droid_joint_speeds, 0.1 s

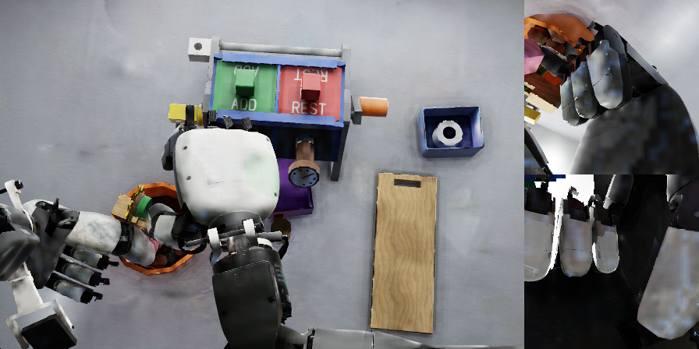R joints -19 -96 50 82 72 -118, 408 142 175, 14 88 -46, -99 8 -14, 35, tips 44 104 69, 46 44 74, 27 74 5, 40 74 -9, 51 73 -27. L joints 29 -45 56 -3 53 -48, 348 168 102, 50 -81 -30, 6 38 -92, 16, tips 36 -93 67, 35 -50 69, 12 -75 5, 24 -76 -10, 38 -78 -26. Camera 229 24 890, 27 3 -96, 11 -99 0

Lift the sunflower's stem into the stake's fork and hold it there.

[0.00, 0.00, 0.00, 0.00, 0.00, 0.00, 0.57, 0.000, 0.000, 0.000, 0.000, 0.000, 0.000, 0.000, 0.000, 0.000, 0.000, 0.000, 0.000, 0.000, 0.000, 0.000, -0.03, -0.03, 0.03, 0.01, 0.04, -0.01, 1.00, 0.000, 0.000, 0.000, 0.000, 0.000, 0.000, 0.000, 0.000, 0.000, 0.000, 0.000, 0.000, 0.000, 0.000, 0.000]
